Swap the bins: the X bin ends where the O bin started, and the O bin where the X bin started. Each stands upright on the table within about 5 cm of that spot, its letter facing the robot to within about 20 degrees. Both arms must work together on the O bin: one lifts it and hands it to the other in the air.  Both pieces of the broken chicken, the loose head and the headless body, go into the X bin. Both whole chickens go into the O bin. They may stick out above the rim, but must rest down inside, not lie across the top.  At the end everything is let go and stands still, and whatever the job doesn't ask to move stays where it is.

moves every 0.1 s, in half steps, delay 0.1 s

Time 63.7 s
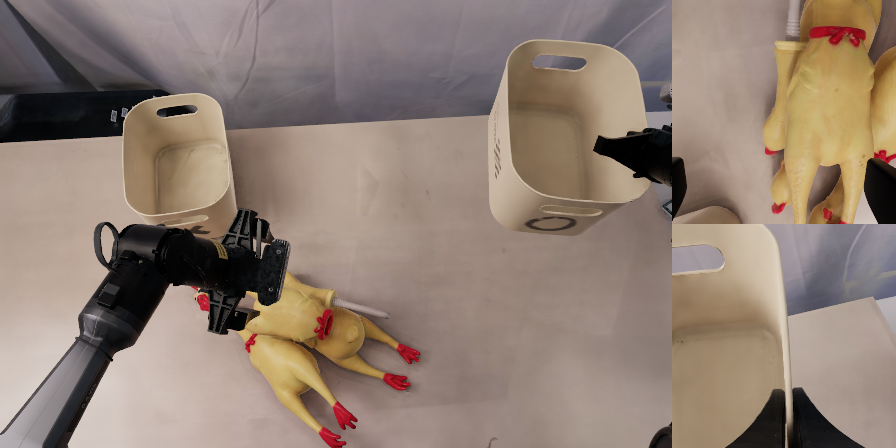C564 R600645352503566575599510487003 L475678315533591523475532409097

L510530470486516507500
L510530470486516507500
L510530470486516507500
L505530474486512507500
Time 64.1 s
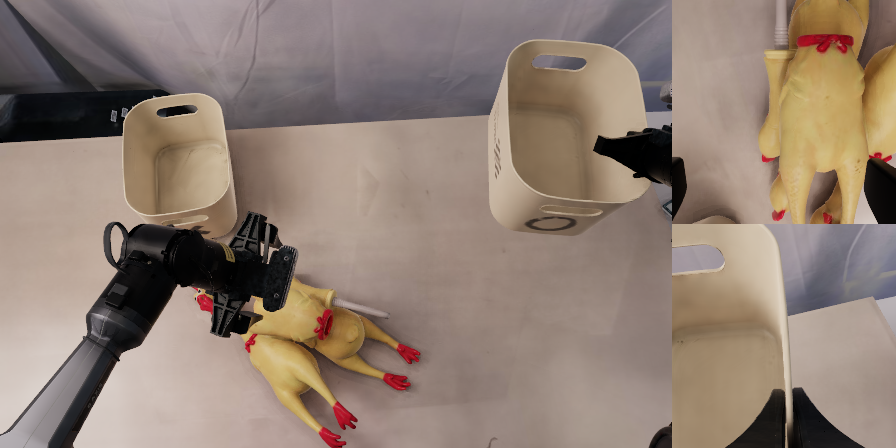C564 R600645352503566575599510487003 L477678314533592521470531410097

L501528478486508505500
L499528480486506505500
L499528480486506503500
L499528480486506503500
L499528480486506503500
L499528480486506503500
L499528480486506503500
L499528480486504503500
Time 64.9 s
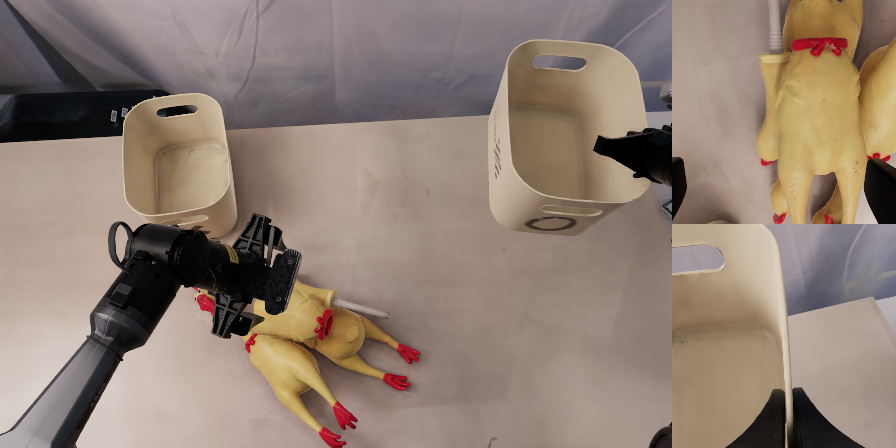C564 R600645352503566575599510487003 L477678313533592520468531410097

L499528480486504503500
L499528480486504503500
L499528480486504503500
L499528480486504503500
L499528480486504503500
L499528480486504503500
L499524482488504503500
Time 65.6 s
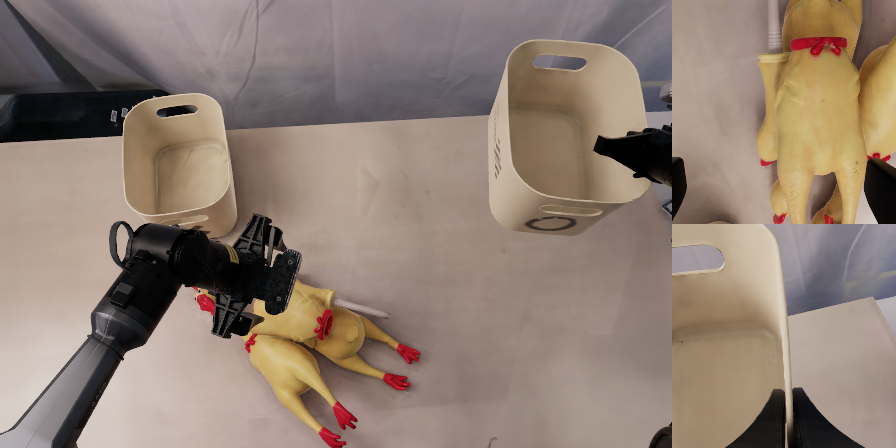C564 R600645352503566575599510487003 L477679313533593519468530410097

L499518484490504501500
L501510490494502502500
L502504494
L500504496
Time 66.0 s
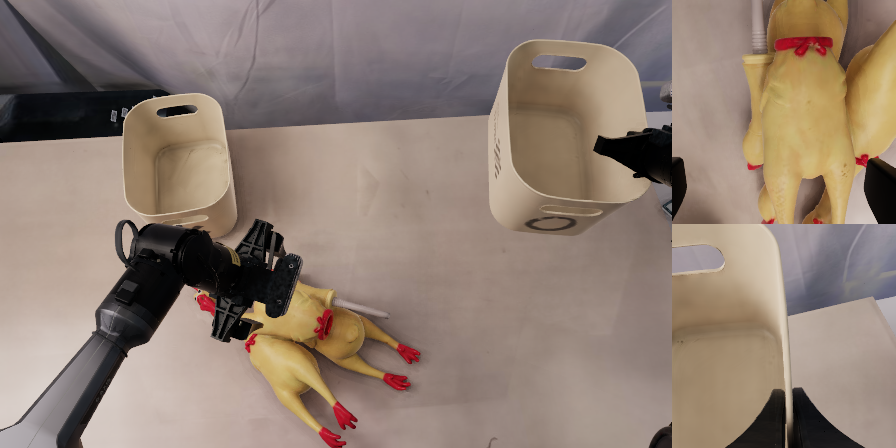C564 R600645352503566575599510487003 L477681312532594515466526410097

L500504496
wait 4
L502512498496500502500
L504520496494500504500
L510542497486500507500
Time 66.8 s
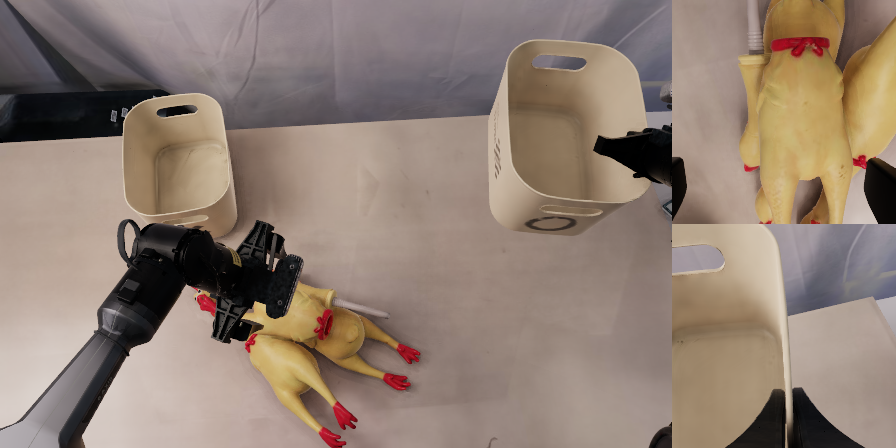C564 R600645352503566575599510487003 L477682311531594513465524409097

L512558495481500511500
L514572497477500515500
L514578499479500515500
L514572501485500511500
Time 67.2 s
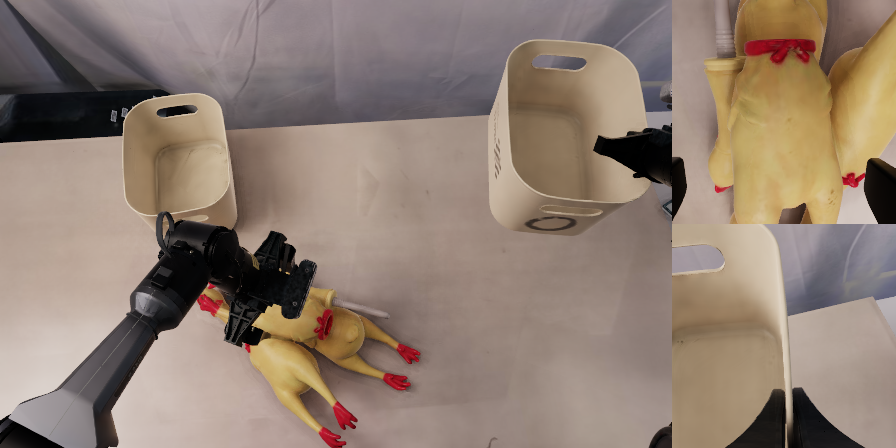C564 R600645352503566575599510487003 L479692310526597503464512407097

L514566501492500508500
L514552505
L512544507
L508532506
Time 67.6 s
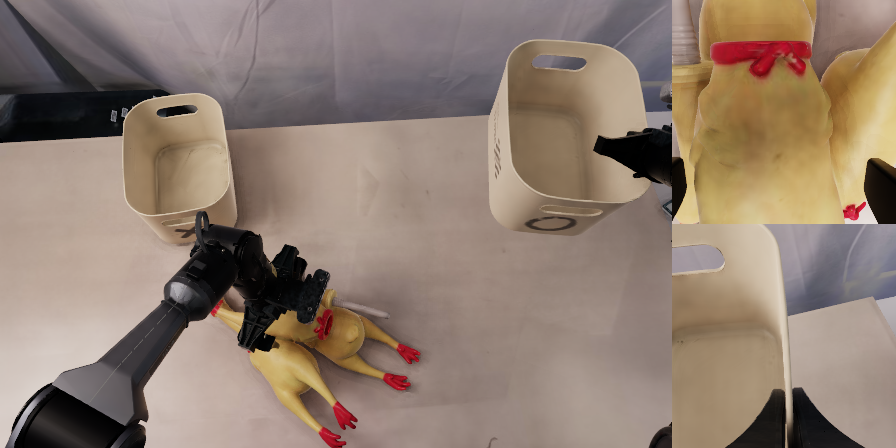C564 R600645352503566575599510487003 L482704309521598495463503407097

L506524506
L504512506502498500460
L504506506502498498460
L502502504502500498460
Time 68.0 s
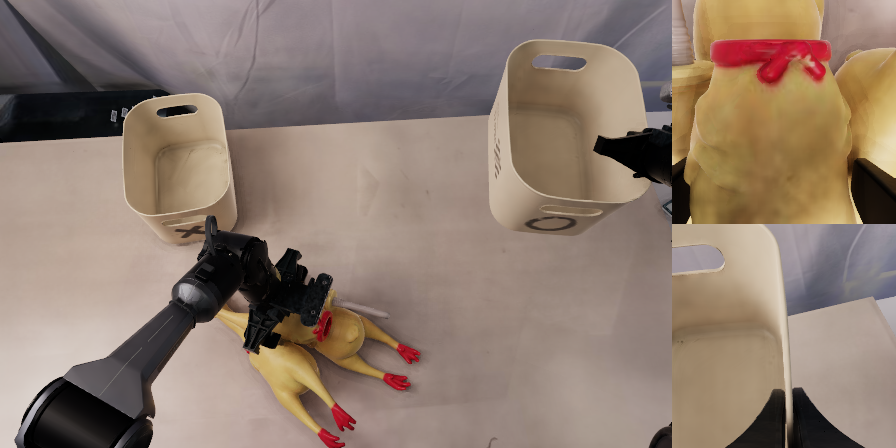C564 R600645352503566575599510487003 L482707309521598496463504407077

L502502504502500500460
L502502502502500500460
L502500502502500498460
hold
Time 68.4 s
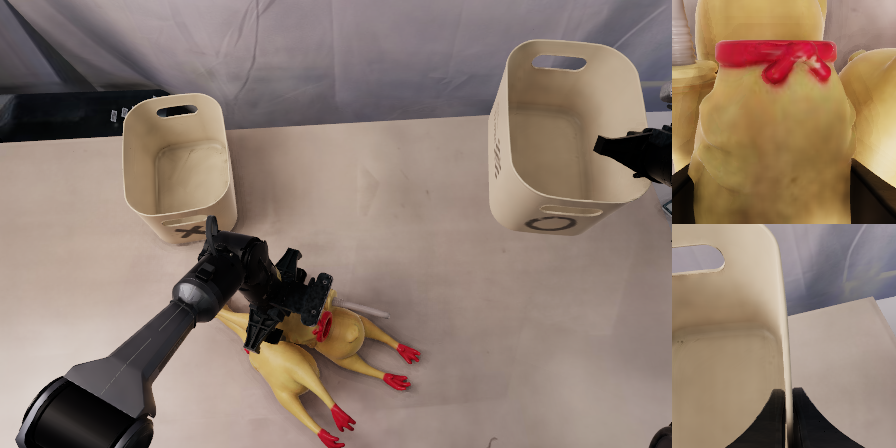C564 R600645352503566575599510487003 L482707309521598496463504407071

L502484502
L500468502
L497440516506492496490
L492416528508486494490
L485410551515474489490
L476416571519464487490
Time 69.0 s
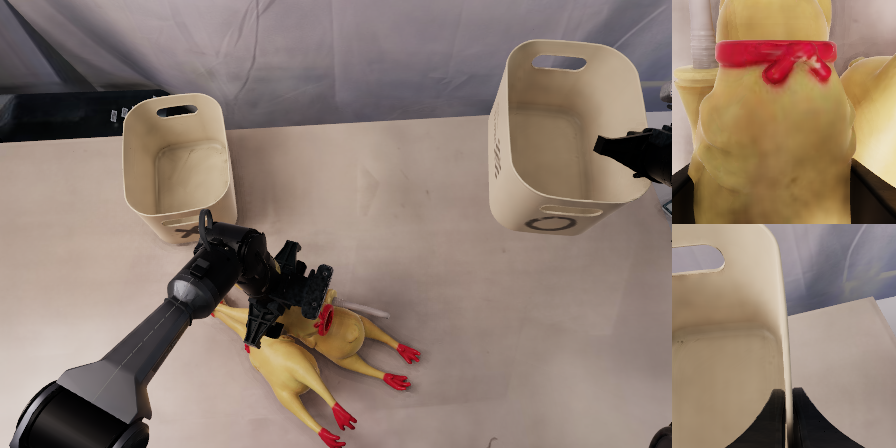C564 R600645352503566575599510487003 L482698312523597499468507405071

L469426582521458485490
L469430588521456483490
L469428592523454481490
L471426597525454479490
